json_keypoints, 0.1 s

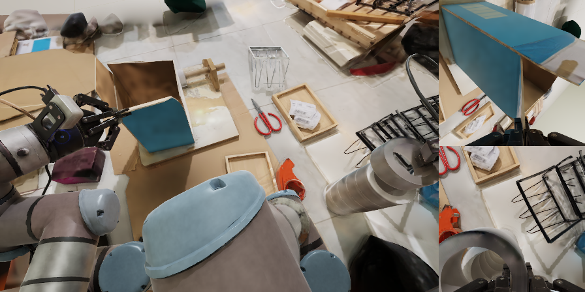R 250 -450 322, 0 0 -100, 6 -100 0, 20. L 335 246 365, 73 -49 -48, 65 28 70, 3. Camera 72 -1 760, 42 4 -91, 4 -100 -3
{"right": {"points": [250.1, -449.7, 441.6, 249.4, -429.9, 321.5, 251.6, -470.0, 321.6]}, "left": {"points": [247.6, 305.7, 422.5, 342.1, 249.6, 373.0, 327.1, 243.2, 357.0]}}

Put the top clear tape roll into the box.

{"right": {"points": [331.3, -415.1, 468.2, 329.3, -406.6, 348.0, 337.9, -425.1, 348.3]}, "left": {"points": [247.5, 305.7, 422.6, 341.3, 249.3, 372.2, 328.0, 243.6, 358.0]}}
